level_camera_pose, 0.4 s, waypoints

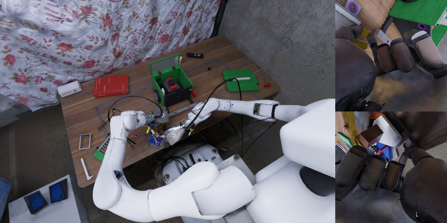R 0 955 344, -38 91 18, 85 27 45, 0, tips -53 -158 224, -56 -164 223, -25 -142 141, -5 -144 132, 11 -151 128. L -52 890 465, -24 86 44, 81 -7 59, 12, tips -66 153 213, -67 177 217, -35 149 126, -22 154 116, -3 163 109. Camera 963, 0 86 51, 100 0 0
R500739336462591518585527545000t500500500i500500500m500500500r500500500l500500500 L487723366476586544581493559012t500500500i500500500m500500500r500500500l500500500

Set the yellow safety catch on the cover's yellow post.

R500739336462591519585526545000 L487724366476587544581492559000
